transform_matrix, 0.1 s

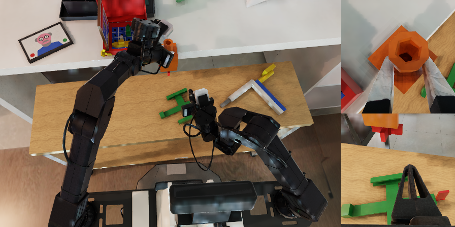R 400 -43 -66, 94 25 -22, 25 -97 -1, 0. L 525 33 23, 58 -51 -63, -67 -74 -2, 32. Camera 6 55 705, 38 -3 -93, -6 -100 0
right matrix: 0.215 0.254 0.943 0.400 0.049 -0.967 0.249 -0.043 0.975 -0.007 -0.221 -0.066; gripper: 0.000
left matrix: 0.458 -0.671 0.584 0.525 -0.432 -0.742 -0.513 0.033 0.777 -0.018 -0.630 0.023; gripper: 0.032

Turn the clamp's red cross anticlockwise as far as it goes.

right matrix: 0.216 0.255 0.943 0.400 0.050 -0.967 0.250 -0.043 0.975 -0.007 -0.221 -0.066
left matrix: 0.457 -0.672 0.582 0.534 -0.437 -0.740 -0.511 0.033 0.774 -0.021 -0.632 0.020; gripper: 0.000
